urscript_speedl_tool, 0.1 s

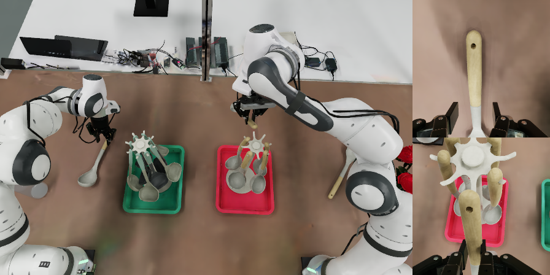R 175 884 478, 3 95 -31, -99 0 -10, 21. L -479 1207 530, -11 91 -39, 97 1 -26, 50. Camera 1267, 1 91 42, 100 -2 0

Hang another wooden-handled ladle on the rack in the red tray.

speedl(in_tool([0.000, 0.000, 0.000, 0.00, 0.00, 0.00]), a=5) # right
rq_move(254) # right
speedl(in_tool([0.002, -0.009, 0.001, 0.00, 0.00, 0.00]), a=5) # left
rq_move(110) # left
